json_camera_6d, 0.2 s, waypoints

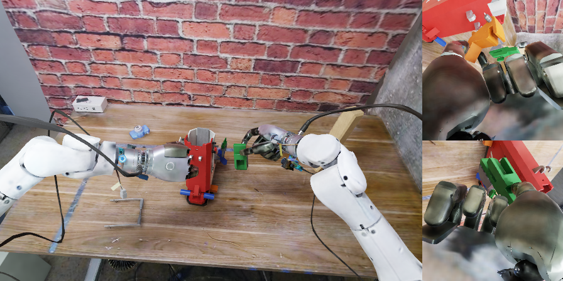R 90 27 814, -78 38 51, -29 50 -82, 13, tips 3 -150 242, 3 -170 243, 12 -136 156, 36 -137 150, 50 -146 133. L -75 77 776, 17 -3 98, 98 -13 -18, 19, tips -39 156 226, -39 187 225, -16 150 130, 6 152 125, 21 163 111. Camera 880, 0 -68 -74
{"right": {"position": [0.090, 0.027, 0.814], "rotation": [0.560, 0.781, 0.276, -0.292, 0.497, -0.817], "gripper": 0.013, "thumb": [0.003, -0.150, 0.242], "index": [0.003, -0.170, 0.243], "middle": [0.012, -0.136, 0.156], "ring": [0.036, -0.137, 0.150], "little": [0.050, -0.146, 0.133]}, "left": {"position": [-0.075, 0.077, 0.776], "rotation": [-0.132, -0.991, -0.007, 0.976, -0.129, -0.176], "gripper": 0.019, "thumb": [-0.039, 0.156, 0.226], "index": [-0.039, 0.187, 0.225], "middle": [-0.016, 0.150, 0.130], "ring": [0.006, 0.152, 0.125], "little": [0.021, 0.163, 0.111]}}

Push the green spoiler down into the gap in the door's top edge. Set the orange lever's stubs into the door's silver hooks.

{"right": {"position": [0.071, 0.007, 0.798], "rotation": [0.507, 0.799, 0.325, -0.283, 0.510, -0.812], "gripper": 0.000, "thumb": [0.003, -0.149, 0.242], "index": [0.003, -0.170, 0.243], "middle": [0.012, -0.136, 0.156], "ring": [0.036, -0.137, 0.150], "little": [0.050, -0.146, 0.133]}, "left": {"position": [-0.067, 0.087, 0.783], "rotation": [-0.025, -1.000, -0.019, 0.985, -0.022, -0.172], "gripper": 0.000, "thumb": [-0.039, 0.156, 0.226], "index": [-0.039, 0.187, 0.225], "middle": [-0.016, 0.150, 0.130], "ring": [0.006, 0.152, 0.125], "little": [0.021, 0.163, 0.111]}}
